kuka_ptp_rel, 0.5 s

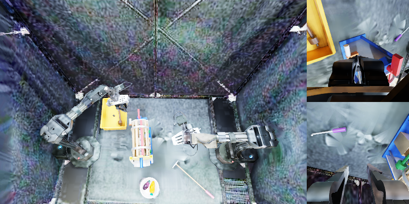R joints 2 -13 13 -19 84 73, 54 -154 240, 33 11 -94, -35 94 -1, 30. L joints 55 -5 14 -30 75 -26, 221 180 211, -18 -46 -87, -2 -88 47, 0. Camera -225 -6 1236, 45 2 -89, 2 -100 -1

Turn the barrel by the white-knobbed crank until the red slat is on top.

R: GRIP(30.3)
L: PTP_REL {A1 5.51, A2 -0.33, A3 11.03, A4 -10.60, A5 -4.61, A6 13.58}
